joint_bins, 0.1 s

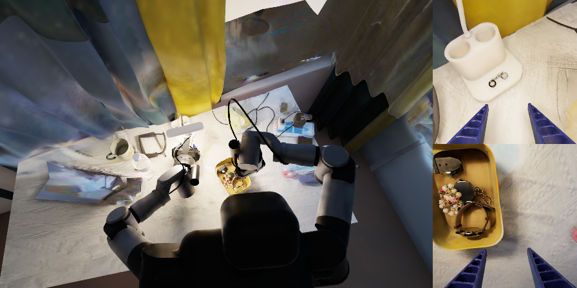R joints -79 -42 72 -100 -77 88 -35, 336 -101 117, 2 -6 -100, 37 -93 7, 50. L joints -36 42 -54 -95 -4 52 28, 520 160 54, 80 -7 -60, -20 -97 -15, 50. Camera 26 57 1308, 36 -2 -93, -9 -100 -1

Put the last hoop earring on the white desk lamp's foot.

done
